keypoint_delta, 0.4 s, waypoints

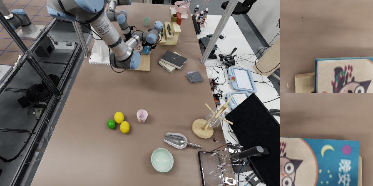R 98 944 1205, -25 95 20, 96 26 -2, 71. L -42 947 1245, 33 94 -2, 94 -33 -8, 56. Camera 997, 3 82 57, 100 -3 0

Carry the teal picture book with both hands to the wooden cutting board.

R493506504503500500493500500 L502503500508495500500501500
